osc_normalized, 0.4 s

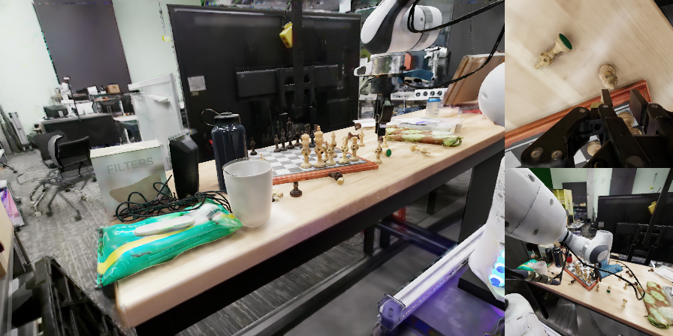R 373 -154 106, 0 0 -100, -71 70 0, 27. Camera -70 582 273, 82 -48 -31, -53 -84 -9

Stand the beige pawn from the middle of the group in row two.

[0.000, -0.002, -0.139, 0.000, 0.000, 0.000, 0.37]
